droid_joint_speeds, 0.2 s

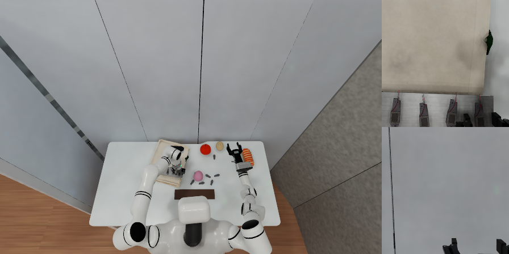R joints 34 116 -58 -7 150 59 -154, 575 -267 182, 98 20 3, 20 -98 -9, 62. L joints -80 -106 152 24 -100 -63 -25, 420 93 69, 4 -4 -100, -12 -99 4, 37. Camera -83 1 1403, 55 1 -84, 0 -100 -1

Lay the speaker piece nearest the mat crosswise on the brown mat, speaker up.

[0.00, 0.00, 0.00, 0.00, 0.00, 0.00, 0.00, 0.00, 0.00, 0.00, 0.00, 0.00, 0.00, 0.00, 0.00, 0.59]
